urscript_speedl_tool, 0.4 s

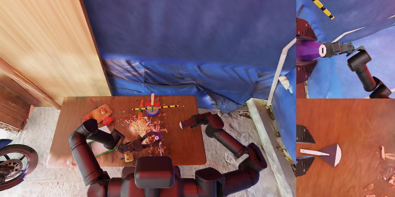R 326 1194 363, -9 99 10, -27 -12 96, 26. L 53 1036 227, 93 -6 36, 36 32 -88, 44. Camera 1268, -1 90 44, 100 1 0

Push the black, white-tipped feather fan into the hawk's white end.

speedl(in_tool([-0.029, 0.013, 0.011, 0.13, -0.07, 0.17]), a=5) # right
rq_move(194) # right
speedl(in_tool([0.000, 0.000, 0.000, 0.00, 0.00, 0.00]), a=5) # left
rq_move(255) # left
